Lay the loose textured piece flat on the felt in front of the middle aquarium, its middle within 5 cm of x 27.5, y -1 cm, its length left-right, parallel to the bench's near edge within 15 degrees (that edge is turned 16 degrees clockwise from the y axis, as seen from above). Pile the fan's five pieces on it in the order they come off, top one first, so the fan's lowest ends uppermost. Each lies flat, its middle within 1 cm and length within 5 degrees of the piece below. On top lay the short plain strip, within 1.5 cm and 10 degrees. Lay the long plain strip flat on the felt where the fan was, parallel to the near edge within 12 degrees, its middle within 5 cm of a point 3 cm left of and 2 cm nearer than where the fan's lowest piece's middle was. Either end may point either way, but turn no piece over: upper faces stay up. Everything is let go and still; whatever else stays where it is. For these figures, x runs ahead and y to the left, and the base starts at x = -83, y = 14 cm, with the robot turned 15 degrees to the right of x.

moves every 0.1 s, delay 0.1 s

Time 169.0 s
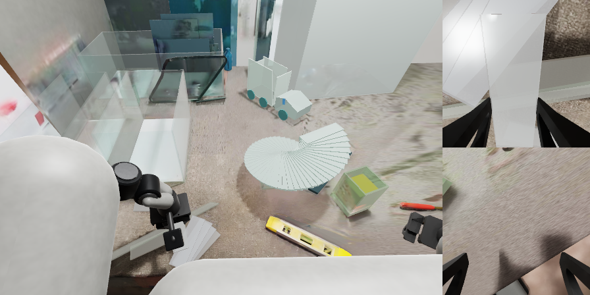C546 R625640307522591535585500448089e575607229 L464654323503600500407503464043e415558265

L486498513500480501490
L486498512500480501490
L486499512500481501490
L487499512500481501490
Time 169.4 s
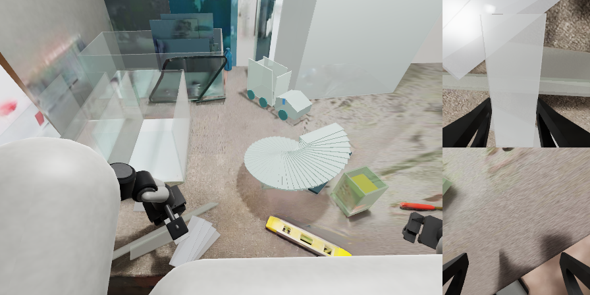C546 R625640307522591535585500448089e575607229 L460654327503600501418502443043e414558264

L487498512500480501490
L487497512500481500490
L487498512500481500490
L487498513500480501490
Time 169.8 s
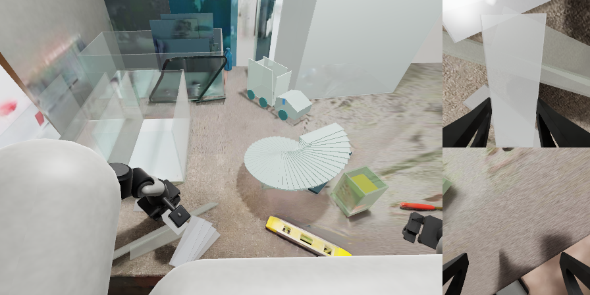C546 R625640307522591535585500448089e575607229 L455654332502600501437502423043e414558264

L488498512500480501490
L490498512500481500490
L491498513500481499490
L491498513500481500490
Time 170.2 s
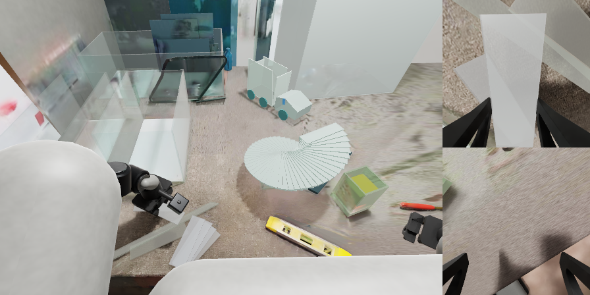C546 R625640307522591535585500448089e575607229 L449654336501600501461501408043e414559264

L491498513500481500490
L492502512500481499490
L492504511500482500490
L496503507500489500490
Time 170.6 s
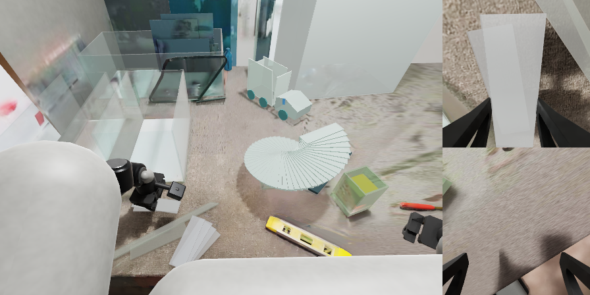C546 R625640307522591535585500448089e575607229 L444655340499600501487501401043e416562265

L501504506500494499490
L499504506500494499490
L498505505500494499490
L499504505500495499490
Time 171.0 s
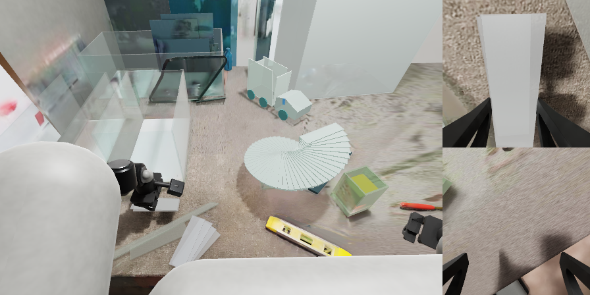C546 R625640307522591535585500448089e575607229 L443658341499600500497500400043e417565266

L500502504500497499490
L502501504
L501502504
L501502504
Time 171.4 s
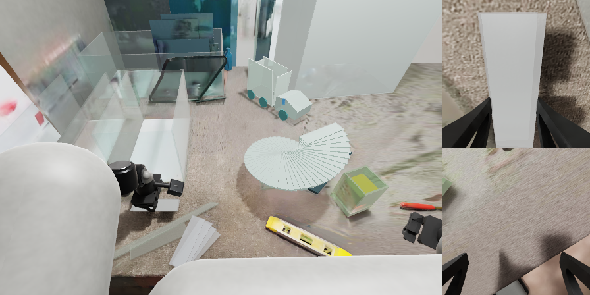C546 R625640307522591535585500448089e575607229 L443660342500600500500500400043e418567266

L501501503
L502499504
L501497504
L501497504
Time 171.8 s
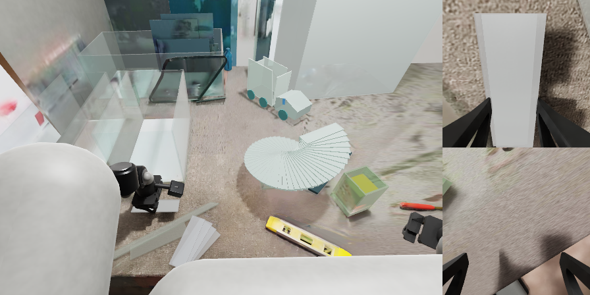C546 R625640307522591535585500448089e575607229 L443661341500600499500499400043e418567266

L501497504
L501497504
L501498503
L501498502
L500498502
L500499502
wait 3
L500499500500500500514
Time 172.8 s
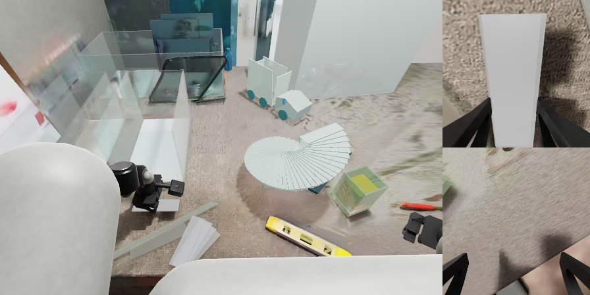C546 R625640307522591535585500448089e575607229 L443661342500600500500500400043e419568266

L500499501500500500512
L500499501500500500510
hold
hold
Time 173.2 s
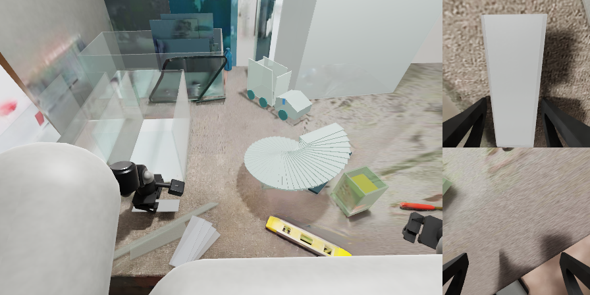C546 R625640307522591535585500448089e575607229 L443661342500600500500500400054e418567266

hold
L500496499
L500492499
L502488497500504500500
L503484495500508500500
L506487490500514500500
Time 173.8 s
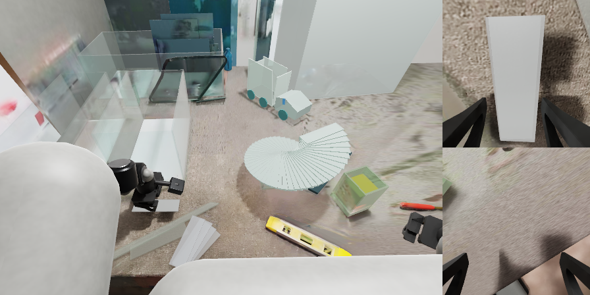C546 R625640307522591535585500448089e575607229 L443657343501600501497501400054e418565266

L509492485499518500500
L511497483499520501500
L509498486500520501500
L510498487500521500500
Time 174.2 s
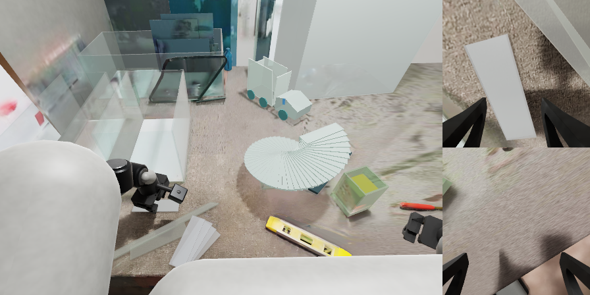C546 R625640307522591535585500448089e575607229 L448655338501600501472501404054e415561265

L510499487500520500500
L510499487500520500500
L511499487500520500500
L510499487500520500500
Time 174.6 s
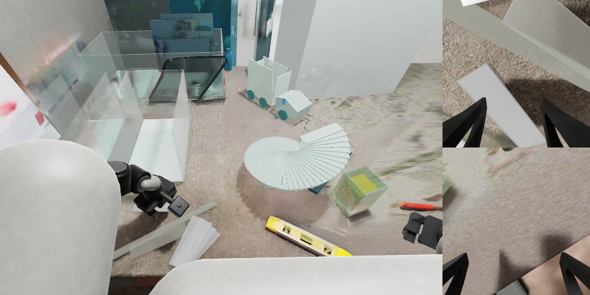C546 R625640307522591535585500448089e575607229 L453654333502600501442501419054e414558264

L511499487500520500500
L511500487500520500500
L512500487501520500500
L512499487501520500500
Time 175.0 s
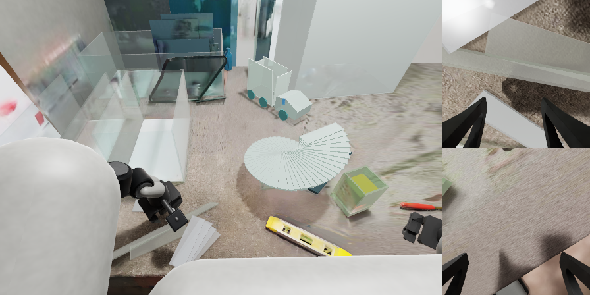C546 R625640307522591535585500448089e575607229 L457654330502600501423502436054e414557264

L513499486500521499500
L512499487500521499500
L512499488500520500500
L515499488500520500500
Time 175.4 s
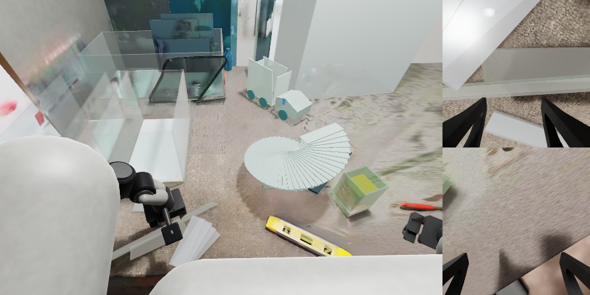C546 R625640307522591535585500448089e575607229 L461654325502600500408502461054e415557265

L516499488500520499500
L516499487500520498500
L515499487500521499500
L516499487500521499500
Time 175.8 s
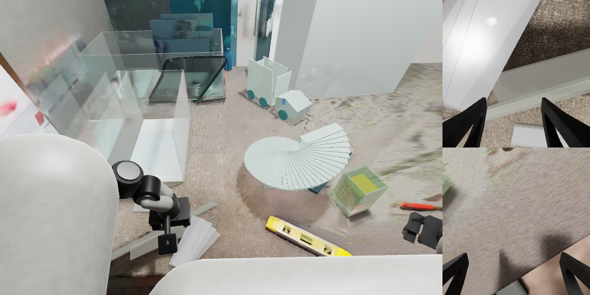C546 R625640307522591535585500448089e575607229 L465655320502600500401502489054e416558266

L516499488500520499500
L511499492500512499500
L510499493500510499500
L509499492500512499500
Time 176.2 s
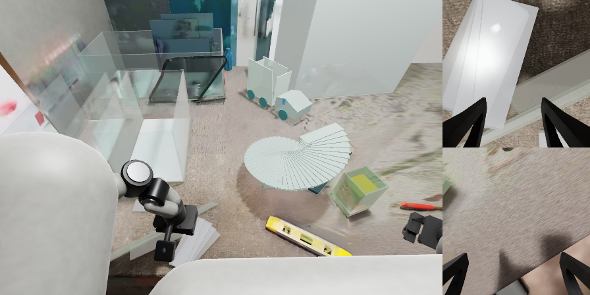C546 R625640307522591535585500448089e575607229 L469655317502600499401502513054e417560267

L511499491500512499500
L509499494500508499500
L508499494500508499500
L508499494500509499500
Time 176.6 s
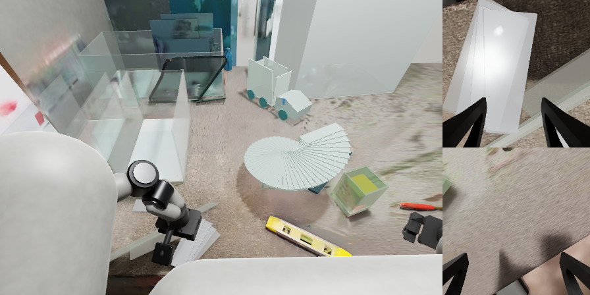C546 R625640307522591535585500448089e575607229 L472655315502600499403502525054e418561268

L507499494500507499500
L505501496500503499500
L503504497
L503504496
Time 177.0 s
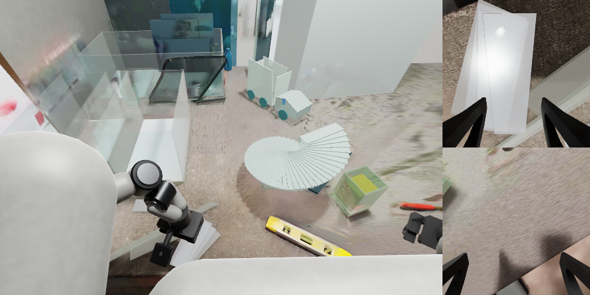C546 R625640307522591535585500448089e575607229 L473655314503600500405503531054e418562268

L503502496
L502502496
L501501496
L501501496
L501501496
L501501497
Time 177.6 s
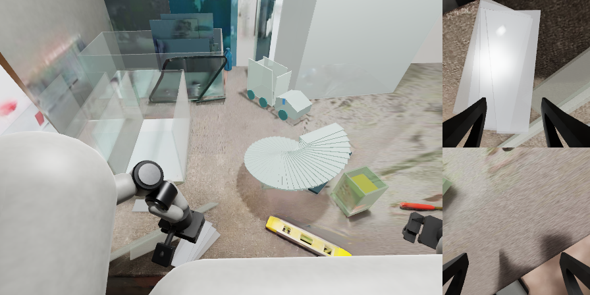C546 R625640307522591535585500448089e575607229 L474655314503600500405503532054e418563268

L500501497
hold
hold
hold
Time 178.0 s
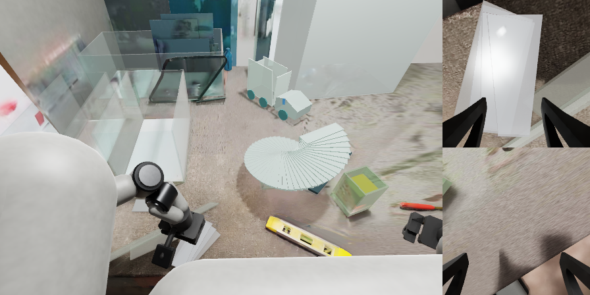C546 R625640307522591535585500448089e575607229 L474655314503600500405503532054e418563268

hold
L501502502
L501504503500501500500
L501505504
L501505503500501500500
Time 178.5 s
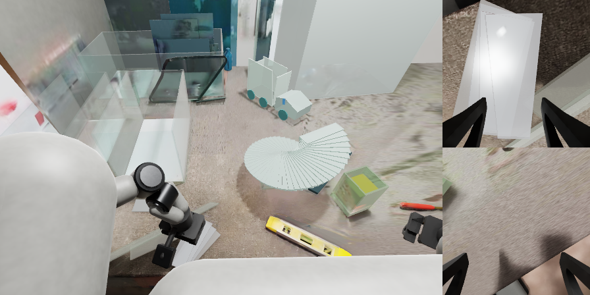C546 R625640307522591535585500448089e575607229 L474657314503600499406503533054e419564268

L501505502
L500505502
L500503502
L499502502
